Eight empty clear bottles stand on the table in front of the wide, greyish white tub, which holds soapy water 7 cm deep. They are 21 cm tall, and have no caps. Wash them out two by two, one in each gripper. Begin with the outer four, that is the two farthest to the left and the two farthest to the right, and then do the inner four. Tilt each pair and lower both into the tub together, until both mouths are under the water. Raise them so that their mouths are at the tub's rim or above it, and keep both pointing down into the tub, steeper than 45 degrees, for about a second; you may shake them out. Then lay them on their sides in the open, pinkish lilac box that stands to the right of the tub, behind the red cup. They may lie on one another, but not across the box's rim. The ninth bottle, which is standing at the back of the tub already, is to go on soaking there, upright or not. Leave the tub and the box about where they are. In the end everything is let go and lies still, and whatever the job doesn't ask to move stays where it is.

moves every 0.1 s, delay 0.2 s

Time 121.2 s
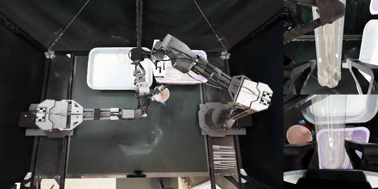C580 R521652312501600509498509400049 L498648314494500600501400500066

R542500502 L468499500
R559508511498500500490 L458498501
R570516518495500500490 L453497502
R574524525494500500490 L457495501
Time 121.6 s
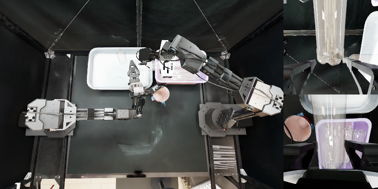C580 R531653312501600509499509400049 L490647314494500600501400500066

R574529527494501500490 L463495501
R561536522495501500490 L474498501
R549541517496501500490 L482500501
R528542509 L491502501
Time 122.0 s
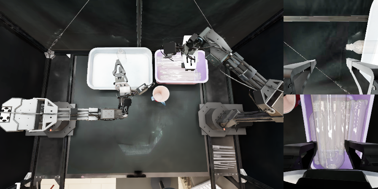C580 R554658320501600504499504400049 L477645314495500600500400500066

R515542504 L496503502
R504538500 L498504502
R500536499 L499504502
R499531498 L499504502
